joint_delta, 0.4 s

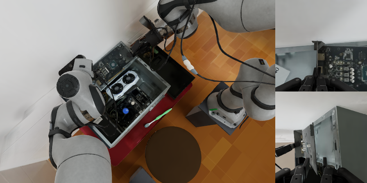R joints 44 0 -39 -141 85 127 -48, 512 -137 214, 27 82 -51, -7 -51 -86, 32. L joints 2 6 -27 -131 -8 158 -13, 563 80 200, 31 -24 -92, -12 -97 22, 3. Camera 211 123 997, 18 -18 -97, -71 -70 0

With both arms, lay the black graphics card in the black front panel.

R504515506507516499495499 L504492498496498497503497
